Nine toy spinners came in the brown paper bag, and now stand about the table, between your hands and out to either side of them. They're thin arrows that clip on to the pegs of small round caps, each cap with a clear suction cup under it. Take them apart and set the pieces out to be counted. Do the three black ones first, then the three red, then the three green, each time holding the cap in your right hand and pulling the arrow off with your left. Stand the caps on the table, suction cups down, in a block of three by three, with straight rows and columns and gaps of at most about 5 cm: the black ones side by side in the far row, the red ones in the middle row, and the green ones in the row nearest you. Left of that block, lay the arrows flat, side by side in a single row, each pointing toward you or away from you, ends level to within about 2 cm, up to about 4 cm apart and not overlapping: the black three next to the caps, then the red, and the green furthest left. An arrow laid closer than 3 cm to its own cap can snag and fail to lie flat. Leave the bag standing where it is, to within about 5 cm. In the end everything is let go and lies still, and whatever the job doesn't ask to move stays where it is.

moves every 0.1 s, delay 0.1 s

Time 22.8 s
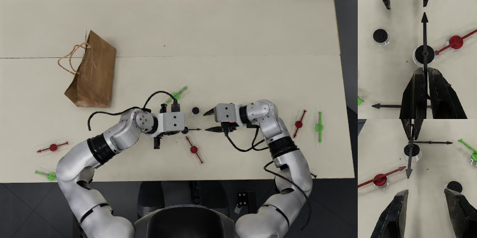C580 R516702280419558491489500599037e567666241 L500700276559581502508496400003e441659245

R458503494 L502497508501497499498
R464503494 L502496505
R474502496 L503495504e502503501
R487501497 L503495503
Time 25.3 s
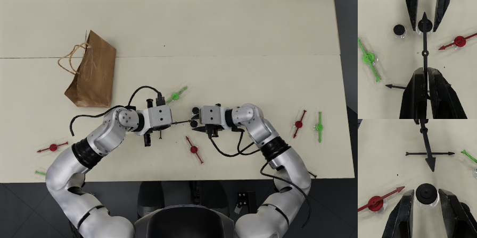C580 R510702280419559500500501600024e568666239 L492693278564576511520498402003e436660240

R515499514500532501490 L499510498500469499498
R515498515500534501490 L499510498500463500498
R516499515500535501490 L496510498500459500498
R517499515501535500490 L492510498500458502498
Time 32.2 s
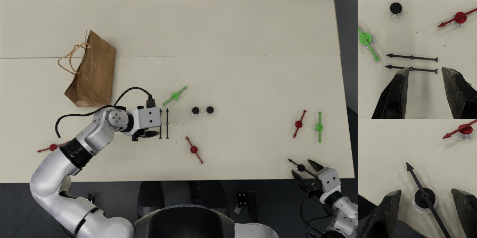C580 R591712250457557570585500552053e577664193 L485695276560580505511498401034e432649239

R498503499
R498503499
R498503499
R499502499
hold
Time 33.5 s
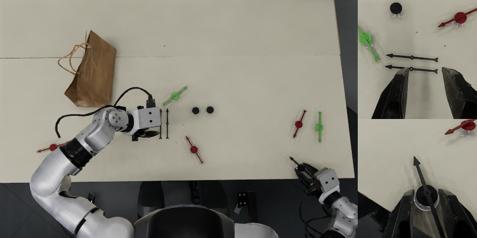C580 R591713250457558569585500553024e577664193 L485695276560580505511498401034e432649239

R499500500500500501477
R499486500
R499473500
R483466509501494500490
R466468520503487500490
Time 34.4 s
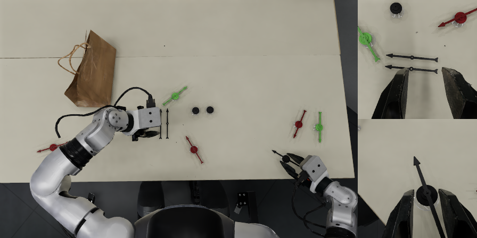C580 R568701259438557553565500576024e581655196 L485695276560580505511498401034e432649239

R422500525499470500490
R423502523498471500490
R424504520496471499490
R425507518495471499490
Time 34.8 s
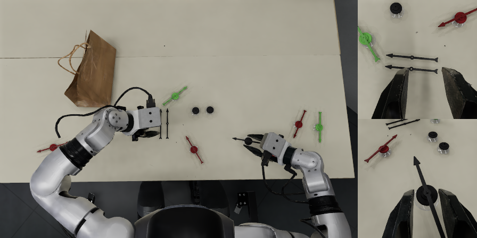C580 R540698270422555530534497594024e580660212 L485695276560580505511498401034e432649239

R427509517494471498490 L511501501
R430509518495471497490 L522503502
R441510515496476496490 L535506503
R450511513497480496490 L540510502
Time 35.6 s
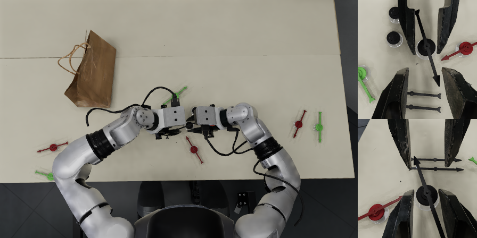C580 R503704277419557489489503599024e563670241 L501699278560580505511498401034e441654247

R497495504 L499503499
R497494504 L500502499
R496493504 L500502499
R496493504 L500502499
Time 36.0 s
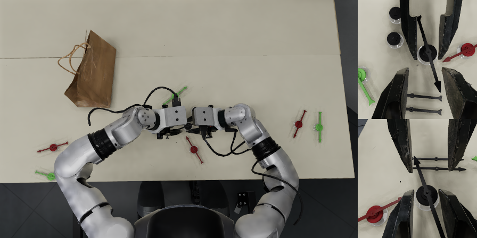C580 R503704278419557489489503599024e562671241 L501699278560580505511498401034e441654247

R497495502 L500502499
R498497501
R498498500
hold
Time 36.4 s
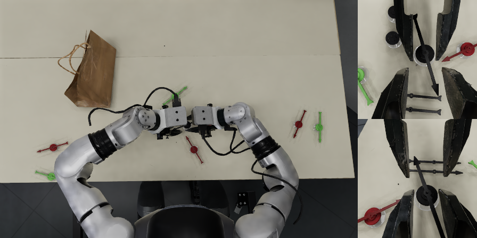C580 R503703278419557490488501599024e562670242 L501699278560580505511498401034e442654247

hold
hold
hold
L500500500499500500466
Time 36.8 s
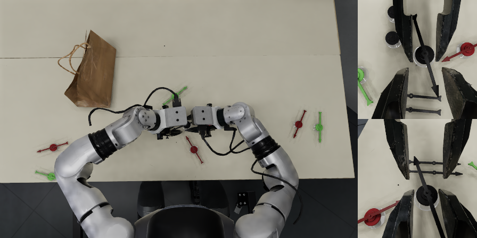C580 R503703278419557490488501599024e562670242 L501699278560580505511498401034e442654247

L500500500499500500466
L500500500500500500480
hold
hold
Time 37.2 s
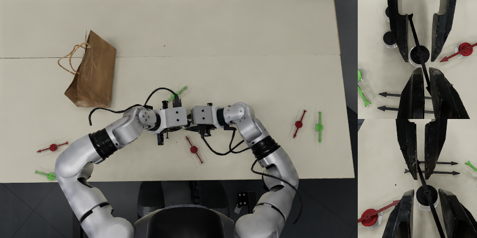C580 R503703279419558492490500599024e562670242 L501700278560580503511496401006e442654247

hold
L500490501
L500480501501500498496
R509499500 L491475500501500495496
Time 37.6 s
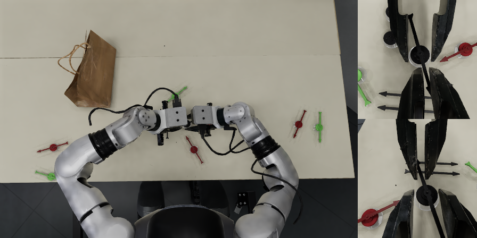C580 R502702279418556491488499599024e562670242 L501698278559581504512496401006e441653247

R519501500 L484473500501501492496
R531505504497508497490 L481480501503497492496
R542512509495517494490 L477489502502492496495
R545513519497531494490 L481503499499482500500
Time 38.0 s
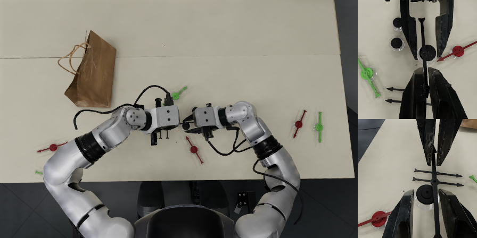C580 R510703279419558493493503600024e565670240 L493692278564576509516498401003e436652243

R525498517502530500490 L500507496499478498500
R524497518502535500490 L506510495499470499500
R526497519502536500490 L505510496498464499498
R527497519502537500490 L505510494498461499498e510537497
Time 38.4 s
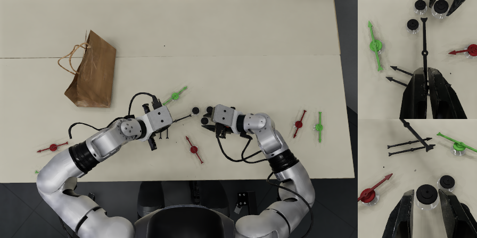C580 R518703283422558522529503596024e571670231 L494696278557576531549499413003e434656239

R529497520502537500490 L504509495498459499498e515540497
R529498519502536499490 L504508495499458499498
R529498517501534499490 L501508497500457500498
R525499514501529499490 L502510495499459499498
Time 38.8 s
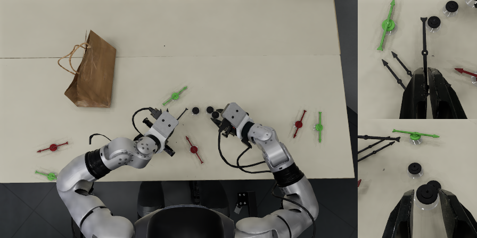C580 R527703289437558552564502577024e573672224 L495699278534575556585500448003e440669238

R524500512501526499490 L502513494498461499498
R521507511500522498490 L501512495499466500498
R518512509500519498490e489515493 L500512496499470501498
R513520507500512498490e489514495 L499519498499479501498
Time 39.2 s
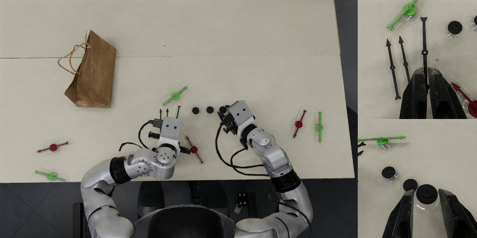C580 R531704292451557565581503559024e571676222 L496702278509575566599500488003e449677239

R512526506500508497490 L498531495496485500498
R510523505500505496490 L502536491494493499498
R505520502499503497490 L502523499
R505513500499502498490 L502513499
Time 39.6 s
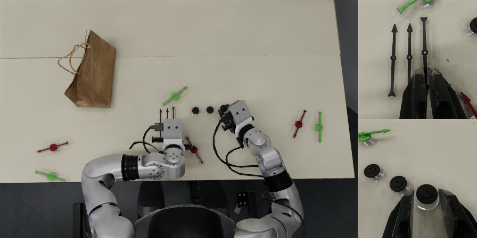C580 R533710294455557568584502554024e568679221 L495710278497577564600501503003e451674243

R505509499 L504507497
R505505499 L505502497
R505505499 L505502497
R505505499 L504502496
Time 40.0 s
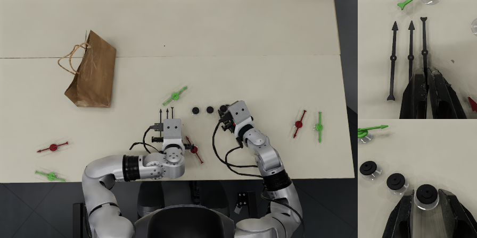C580 R533711294455557568584502554024e568680221 L494712278497576564600501503003e451675242

R505505499500502498490 L504502496
R504503499 L504501497
R502502500 L503501497
L502501498
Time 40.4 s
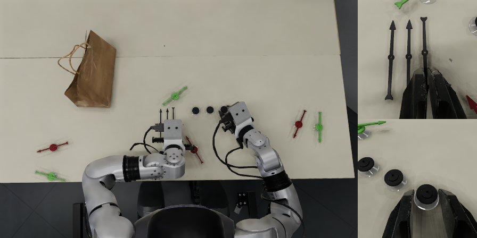C580 R534712294456558569585501553024e568680220 L495712277498576565600501502003e451675242

L501501498
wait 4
R500500500500500500515 L500501500500500500514
R500500500500500500515 L500500500500500500510
R500500500500500500512 L499499501500499500506
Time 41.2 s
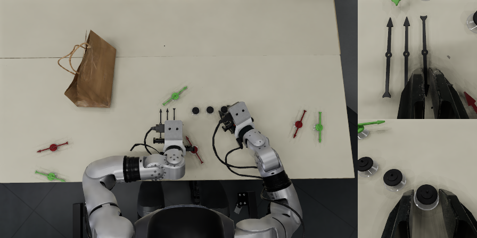C580 R534712294456558569585501553036e568680220 L496712276499577564600500501012e451675242

L499498502
L500498502
L500498502
L500498502
R501487496 L499488499501501500500
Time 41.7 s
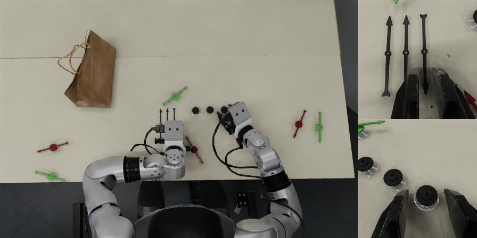C580 R534712294456558569585501553037e568679220 L496712277499577564600500501012e451673243

R502473493 L499477495
R489470476 L498475494500512500500
R475475462 L495483492497520500500
R459485446 L492492492495532501500e464471492
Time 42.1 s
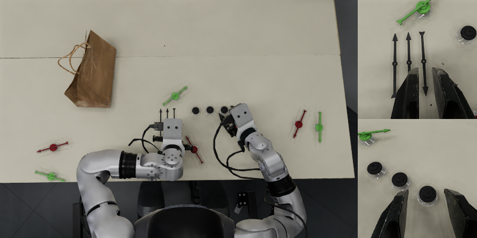C580 R532706287458559569586501552037e568680216 L494704277505576565600501492012e446665245

R451488441 L495490495496540501500e463466487
R453494443 L494489498497544501500
R457497448 L495490497497546501500
R469504461 L492492498497546502500
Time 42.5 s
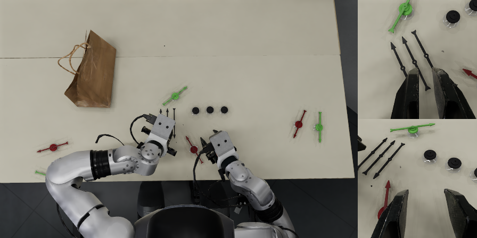C580 R517703268458558570586501552037e564684206 L492700276535578552584499446012e435654241

R477508472 L489492499497545503500
R486506485 L486492501498543504500
R491503491e504497500 L484492502499542504500
R496501495e506497503 L484494504500536504500
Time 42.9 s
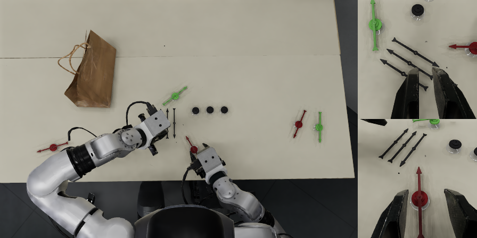C580 R512705262458557570585499552037e562685202 L490696275557579524543496410012e432646239

R496501495 L485495504501531503500
R495501495498499502500 L488497504501522502500
R496502495 L492498503501516502500
R497501496 L495499503501508501500
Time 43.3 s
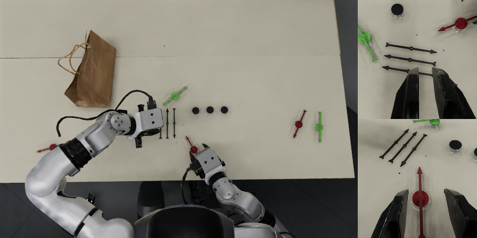C580 R512705262457557570585499552037e563684202 L486695275560580505514496401012e432644239

R498501497e503498503 L496499503501503500500e500505500
Re503498503 L497499503e499505499
L498497505
L499496505
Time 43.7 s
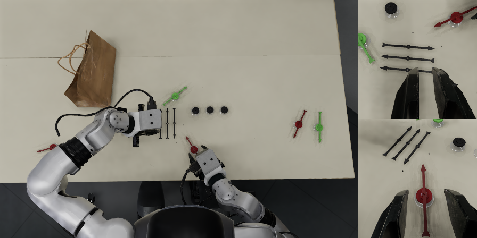C580 R511705261457558569585500553037e564684202 L486695275560580503510497401012e432645239

L498498504
L499498503
L499499502
hold
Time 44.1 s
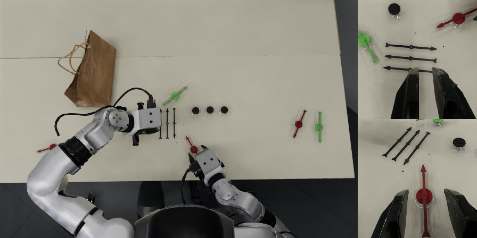C580 R511705261457558569585500553037e564684202 L485695276560580504511497401012e432645239

hold
hold
hold
R498510502 L500500500500500500522
R496520504 L500500499500500500522
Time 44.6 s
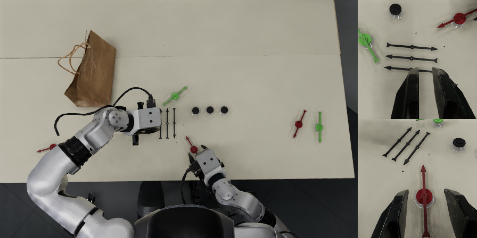C580 R511706261457558569585501553037e564684203 L485695276560580504511497401021e432645239

R497523506 L500500499500500501512
R497519505
R497510503
R498504502
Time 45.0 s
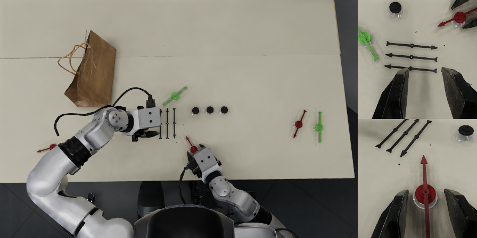C580 R510713263458559569585500552037e563684202 L485695276560580504511497401033e432645239

hold
hold
hold
hold
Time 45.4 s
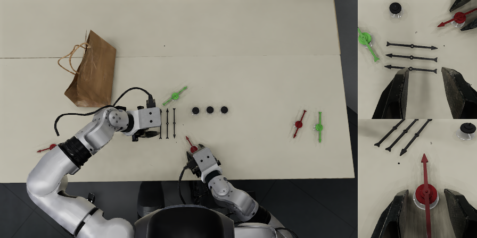C580 R510713263457558569585500552037e563684203 L485695276559580504511497401033e432645239

R499499500500499500463
R500499500500499500463
R500499500500499500477
R500499500500500500477
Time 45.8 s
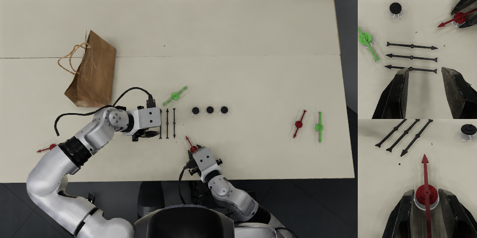C580 R510713263457558569585500553024e563684203 L485695276559580505511497401033e432645239

R500499500500500500477
R500488500
R500477501
R498474504500491500490
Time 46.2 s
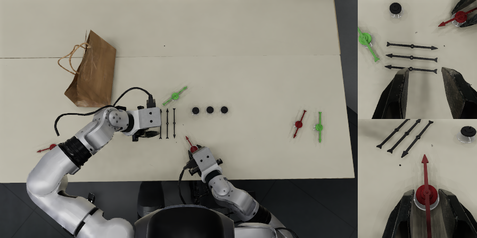C580 R510709263457558569585500553024e564684205 L485695276559580505511497401033e432645239

R496478507500483500490
R495487513499472499490
R492493516498465500490
R494499520497462500490
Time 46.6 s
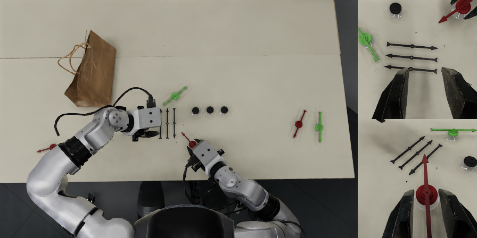C580 R507703267438558553564498577024e568680216 L485695276559580504511497401033e432645239

R494500521497461501490
R495501521498461500490 L511502501
R497501521499461500490 L522504503
R499503519499466499490 L535507503
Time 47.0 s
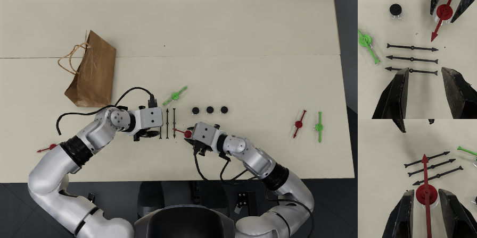C580 R503701273419557516520501598024e569671232 L489695277559580504510498400033e434646242

R501504517500471499490 L538509505
R502505513500480499490 L530511505
R504504512500487499490 L519511504
R504501509500494500490 L507507504
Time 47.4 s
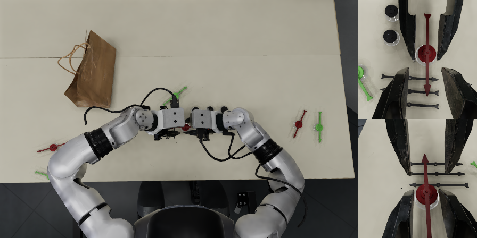C580 R502703277419558491490502599024e564669241 L501699278559580504510498400033e441649248

R503498508 L502504501
R503496507 L499502500
R501495507 L499502499
R501495507 L499502499
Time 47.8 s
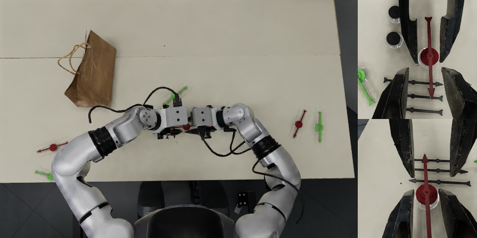C580 R503704277419558488487503599024e563669242 L501699279559581505510499401033e442650248

R501494507 L499502499
R501495505
R500496504
R500498503
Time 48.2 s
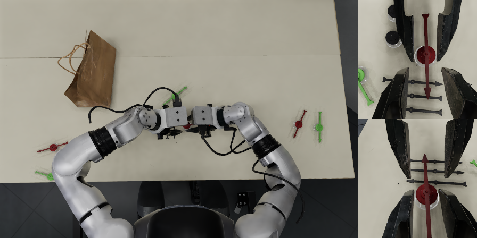C580 R503703278419557489488502599024e562669243 L501700278559581505511498401033e442650248

R500499502
hold
hold
hold
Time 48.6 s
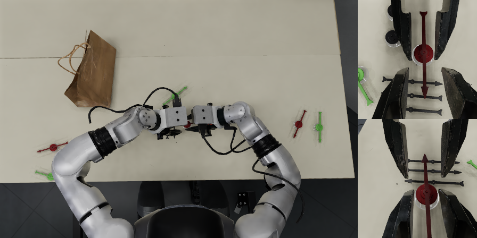C580 R503703279419558490489501599024e562669243 L501700278559581505511498401033e442650248

L500499500500500499467
L500500500500500499467
L500499500500500500481
hold
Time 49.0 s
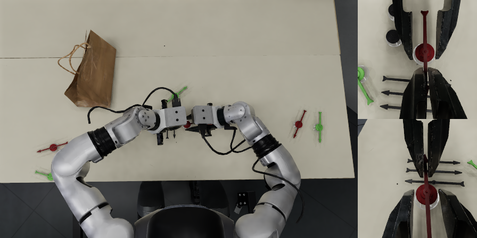C580 R503703279419557490488501599024e562669243 L501700278559580505511498401003e442650248

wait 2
L501490500
L501481500
R509499500 L492476499
R518499501 L485475498
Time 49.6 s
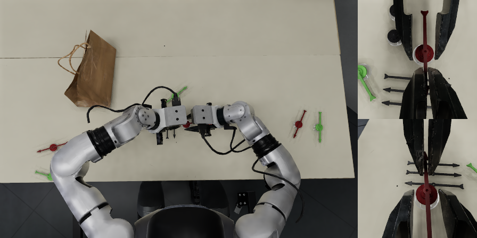C580 R503703279419557490488501599024e563668242 L500695278559581505511498401003e440648247

R521500502500506499490 L475486498500496499498
R519501501500511500490 L475493498500493499498
R512502500500520500490 L479502498500484498498
R505501501500526501490 L484507499501478498498
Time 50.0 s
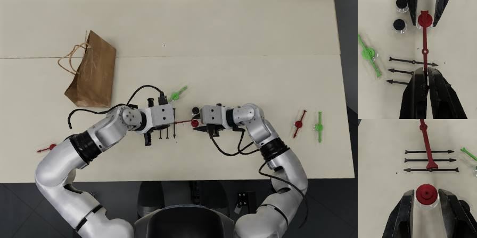C580 R510703280419558500500501600024e567668238 L491693278558581510520498402003e435645242

R501501501500531501490 L484509498501469498498
R501500501500534500490 L481508499501463498498
R502499501501535500490 L478508498501459498498
R503498501500535499490 L477508499501458498498
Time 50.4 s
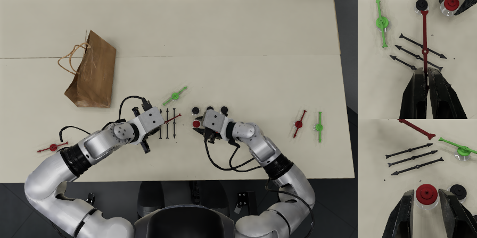C580 R511704280425558531539501592024e570672230 L484697277549580534559498419003e430648235

R503498501500533499490 L478508499502457497498e490516481
R503500500500531499490 L477509500503456497498e493520484
R504502498500528499490 L478507500503457498498
R504502498500525499490 L478504502504459499498
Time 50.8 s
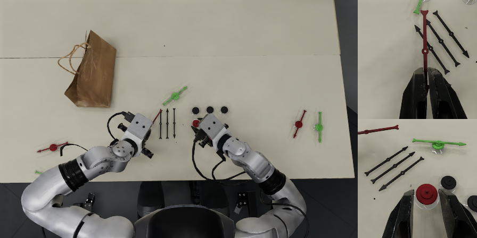C580 R511704281442558558571501570024e567679224 L476701276526579556591499458003e427653230

R504507498500520499490 L480507500503464499498
R503512499499516498490 L481509499502469499498
R502520500499509498490 L486517500501478500498
R499525500499504498490 L489525500501485501498
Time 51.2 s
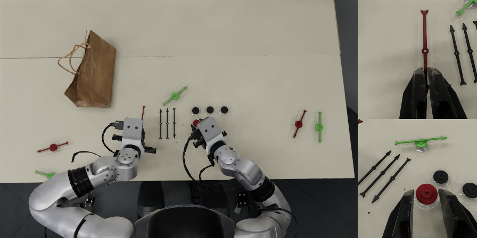C580 R511706282455557568584501554024e562684220 L470704276505577563600498494003e428660228

R500525499 L492526501501492501498
R497519498 L494522501501496502498
R497512496 L497512500
R498508495 L499507498e501507495
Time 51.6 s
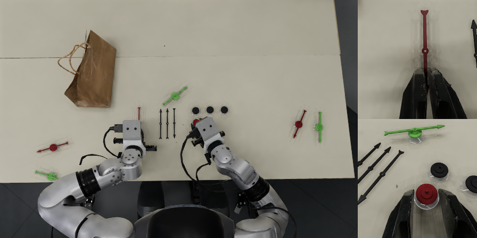C580 R512711283458558570585499552024e561685220 L469711277499576565600499502003e429665227

R498506494 L498504497e500505495
R498505495 L499502498
R498505495
R498505494 L499501498
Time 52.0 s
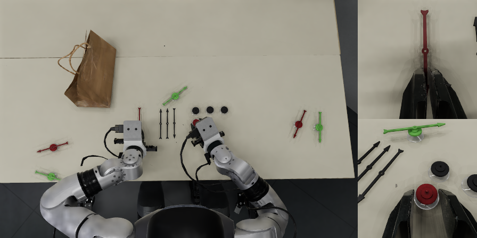C580 R512712283458558569585500552024e561685219 L469712276499576564600499502003e430666227

R498503496 L499502498
R499501498
hold
hold
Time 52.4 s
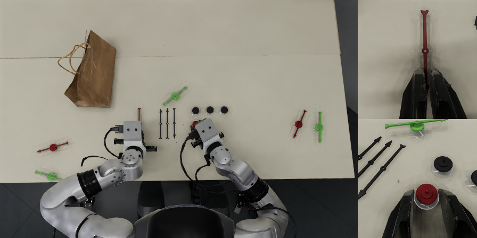C580 R512713282457559569585500553024e561685219 L468712276499576564600500502003e430666226

hold
R500500499500500500515 L500500500500501500514
R499500499500500500515 L500500500500501500510
R500500500500500500512 L500500500500500500506
